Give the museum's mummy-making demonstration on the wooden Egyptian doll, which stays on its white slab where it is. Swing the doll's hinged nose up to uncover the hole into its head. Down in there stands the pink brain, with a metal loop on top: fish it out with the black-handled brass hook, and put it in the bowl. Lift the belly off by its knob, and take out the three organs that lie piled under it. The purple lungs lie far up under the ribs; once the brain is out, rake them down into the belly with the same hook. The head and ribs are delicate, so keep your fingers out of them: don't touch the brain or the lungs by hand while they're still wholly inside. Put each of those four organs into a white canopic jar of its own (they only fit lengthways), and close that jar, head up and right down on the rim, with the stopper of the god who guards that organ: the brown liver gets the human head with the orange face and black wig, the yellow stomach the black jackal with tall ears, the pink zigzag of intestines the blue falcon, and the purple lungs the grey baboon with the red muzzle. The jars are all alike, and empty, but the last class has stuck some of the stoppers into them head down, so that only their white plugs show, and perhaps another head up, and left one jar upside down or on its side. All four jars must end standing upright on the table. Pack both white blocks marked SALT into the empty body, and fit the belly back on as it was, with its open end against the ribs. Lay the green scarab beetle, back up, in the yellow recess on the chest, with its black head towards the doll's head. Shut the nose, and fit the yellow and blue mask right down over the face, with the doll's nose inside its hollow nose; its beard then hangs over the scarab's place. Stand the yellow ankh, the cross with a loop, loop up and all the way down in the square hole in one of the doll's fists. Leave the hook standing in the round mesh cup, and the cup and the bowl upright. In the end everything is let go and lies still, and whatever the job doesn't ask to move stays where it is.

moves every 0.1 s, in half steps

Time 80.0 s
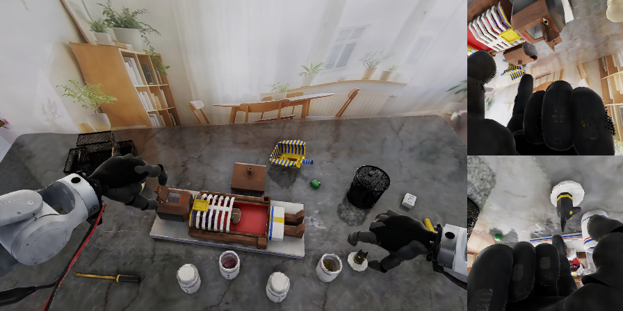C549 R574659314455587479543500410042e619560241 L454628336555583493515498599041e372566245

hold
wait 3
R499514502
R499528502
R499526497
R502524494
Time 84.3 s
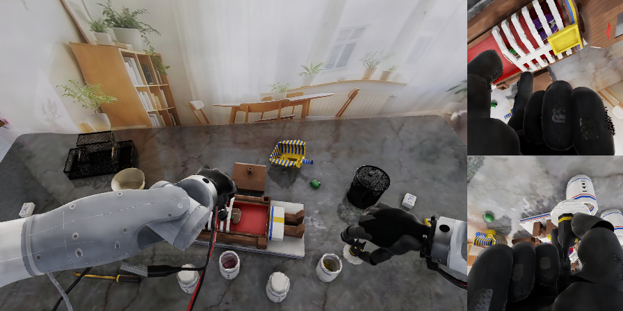C549 R562646311455587479541499409016e621553233 L490648338525595480503520598032e403584278

R469494497 L523516505497498508500
R464496489 L531514501496498507500
R470498491 L522512502496498507500
R474498493 L518510505
R479498496 L512508503500498504500e521514501
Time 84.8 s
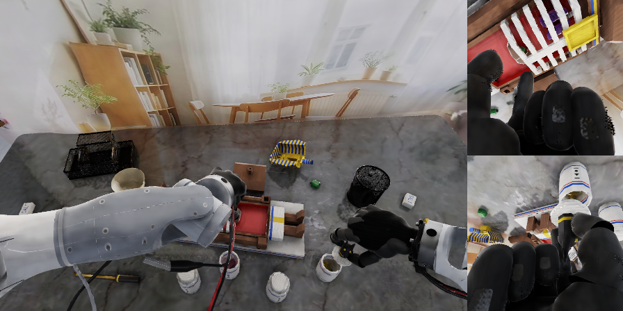C549 R557646310455587480540500408016e621554233 L496651339521595478501523597032e410585282

R482498495 L511508502e521514501
R482498495499502502490 L515508498496498502500
R482498495 L512508500
R482498495 L511506502498500503500
R489498498 L504504500
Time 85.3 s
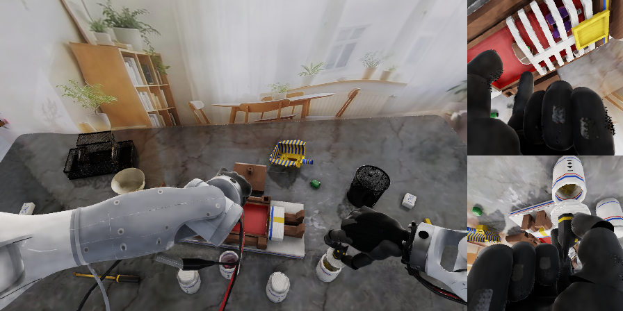C549 R553646309455587480540500408016e621554234 L499653339518595476499524597032e414587283

R494498498
hold
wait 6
R500504500
R502510501
R504512500499500502490
